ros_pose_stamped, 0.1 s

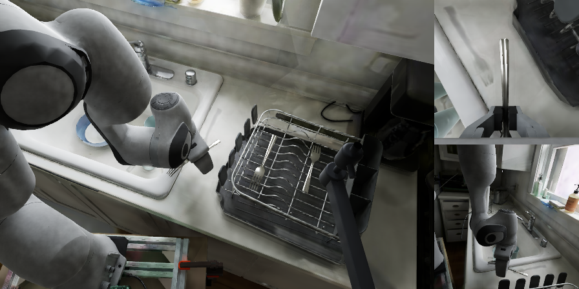R 313 -256 57, 2 -16 -99, -76 -64 9, 7. Camera -113 -349 848, 51 2 -86, 4 -100 0
pose: {position: {x: 0.3135, y: -0.2562, z: 0.0573}, orientation: {x: 0.905, y: -0.417, z: 0.041, w: 0.071}}
gripper: {position: 0.0073}

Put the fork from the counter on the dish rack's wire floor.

pose: {position: {x: 0.3098, y: -0.2585, z: 0.1675}, orientation: {x: 0.941, y: -0.334, z: 0.037, w: 0.047}}
gripper: {position: 0.0013}
